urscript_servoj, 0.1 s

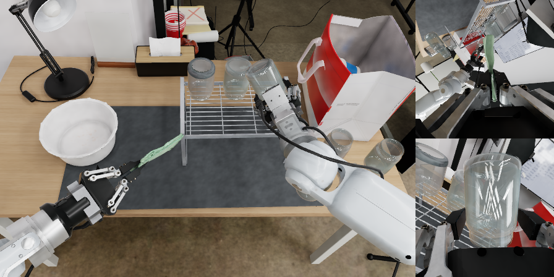R joints 16 39 -50 100 64 -28 33, 735 -201 273, 97 8 -23, 19 -84 51, 74. L joints 73 17 -33 -132 115 9 4, 477 102 328, 70 -70 -15, 66 55 51, 6. Camera 153 14 857, 58 -6 -81, -5 -100 4
servoj([0.2876, 0.6835, -0.8812, 1.7495, 1.1116, -0.4923, 0.5779]) # right
rq_move(68) # right
servoj([1.2811, 0.3033, -0.5777, -2.3042, 2.0123, 0.1647, 0.0746]) # left
rq_move(239) # left

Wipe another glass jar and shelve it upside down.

servoj([0.2268, 0.7252, -0.8819, 1.7178, 1.1835, -0.3597, 0.7164]) # right
rq_move(170) # right
servoj([1.2779, 0.3682, -0.5442, -2.3074, 2.3626, 0.1612, 0.1762]) # left
rq_move(255) # left
